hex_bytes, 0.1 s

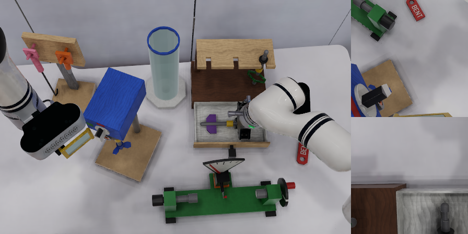R 160 883 361, -4 96 27, 2 27 -96, 13. L -229 706 238, 7 100 -7, -73 0 -69, 6. Camera 914, 0 92 39, 100 0 0

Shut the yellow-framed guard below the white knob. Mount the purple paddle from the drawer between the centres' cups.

800800800800800800FFF83A80F80D826828716F45
